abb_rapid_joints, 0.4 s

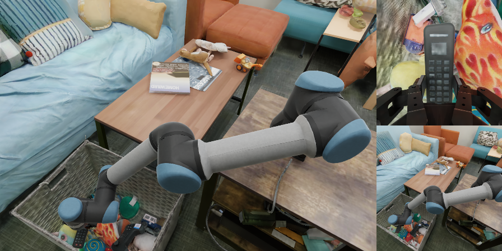R joints -143 20 28 -145 -100 97, 580 545 -351, 20 -7 -98, -86 -49 -14, 42. Camera 37 680 725, 33 -62 -71, -84 -54 7
MoveAbsJ [-143.3,19.7,28.2,-145.0,-100.5,97.3], vmax, fine, tool0;
g_MoveTo 41.9;

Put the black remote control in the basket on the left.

MoveAbsJ [-143.2,20.3,27.3,-144.6,-100.5,97.4], vmax, fine, tool0;
g_MoveTo 1.9;
